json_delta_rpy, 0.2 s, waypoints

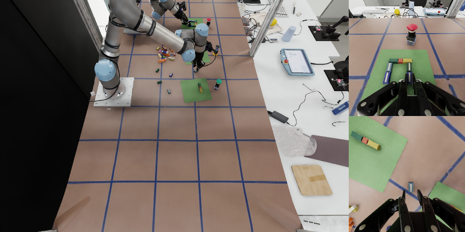R 572 -176 47, 0 0 -100, 59 -81 0, 36. L 540 354 22, 71 -1 -70, -2 -100 -1, 15. Camera 416 -1107 1033, 0 47 -88, 100 1 0

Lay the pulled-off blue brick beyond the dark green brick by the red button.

{"right": {"position": {"x": 4.4, "y": 2.8, "z": -9.8}, "grip": 0.42}, "left": {"position": {"x": -1.3, "y": -0.6, "z": 0.8}, "rotation": {"roll": -0.5, "pitch": 0.2, "yaw": 0.0}, "grip": 0.31}}
